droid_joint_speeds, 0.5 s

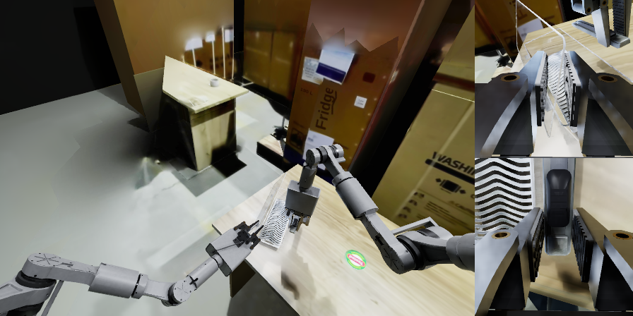R joints -56 99 94 -71 9 101 42, 543 -209 115, -1 0 -100, -42 -91 1, 20. L joints 48 97 -1 -63 54 47 -102, 504 -68 160, 73 -62 -28, -68 -67 -30, 12. Torso joints 232. Base. Camera 57 1 838, 77 0 -64, 1 -100 0

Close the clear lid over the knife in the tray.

[0.11, -0.01, -0.09, 0.18, 0.06, -0.10, 0.09, 1.00, 0.12, -0.03, -0.23, -0.15, -0.18, 0.02, -0.26, 0.83, 0.000, 0.000, 0.000, 0.000]
